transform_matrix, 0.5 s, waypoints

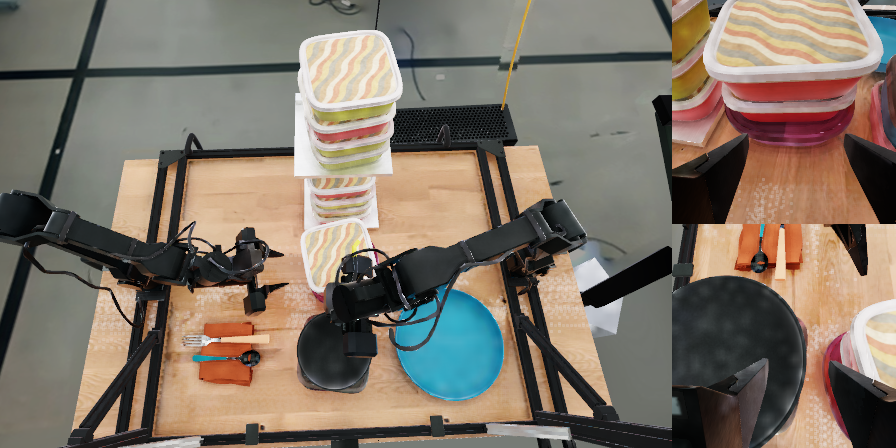R -125 1 192, -3 50 -87, 100 -2 -5, 41. L -15 130 128, 16 -85 -50, -99 -17 -2, 65. Camera -256 16 968, 38 -2 -92, -4 -100 0
right matrix: 0.044 0.999 -0.028 -0.125 0.867 -0.024 0.498 0.001 0.496 -0.046 -0.867 0.192; gripper: 0.041
left matrix: 0.064 -0.985 0.159 -0.015 -0.496 -0.170 -0.851 0.130 0.866 -0.024 -0.500 0.128; gripper: 0.065

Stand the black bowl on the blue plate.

right matrix: 0.039 0.999 -0.022 -0.124 0.864 -0.023 0.503 0.014 0.502 -0.039 -0.864 0.162; gripper: 0.040
left matrix: 0.065 -0.985 0.160 -0.015 -0.495 -0.171 -0.852 0.130 0.866 -0.024 -0.499 0.128; gripper: 0.066
